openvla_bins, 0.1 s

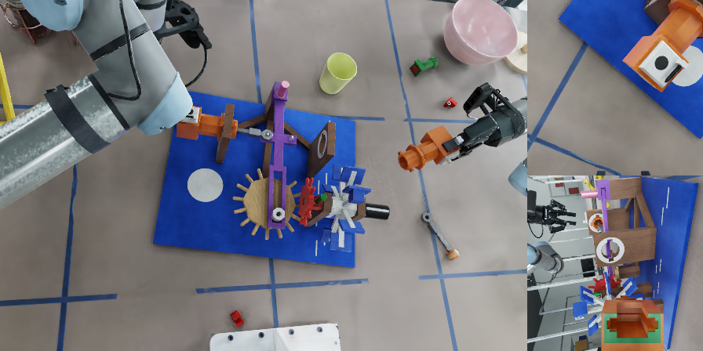R 388 -51 875, -91 39 -16, 1 41 91, 43. L -233 -127 706, -32 55 77, 60 75 -28, 34. Camera 850, 20 -33 -92

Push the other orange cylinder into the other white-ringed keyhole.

109 130 126 132 132 150 8 107 128 126 128 120 116 99
